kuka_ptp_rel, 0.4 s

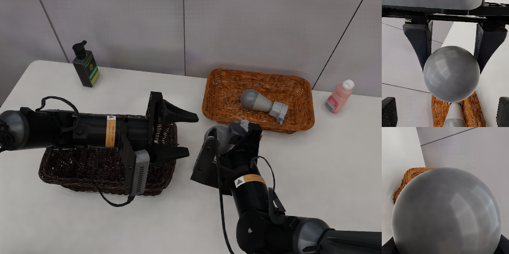R joints 55 92 -29 53 -51 -99, 318 -90 182, 91 25 -33, 38 -21 90, 51. L joints -24 99 -43 68 -53 30, 291 -6 214, 26 -93 -28, -42 15 -89, 74. Camera 0 -57 675, 56 8 -83, 15 -99 0

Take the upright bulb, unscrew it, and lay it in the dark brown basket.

R: PTP_REL {A1 1.60, A2 -1.19, A3 1.12, A4 3.67, A5 -0.24, A6 -4.78}
R: GRIP(9.2)
L: PTP_REL {A1 -0.18, A2 0.50, A3 0.00, A4 0.03, A5 -1.58, A6 3.42}
L: GRIP(75.6)
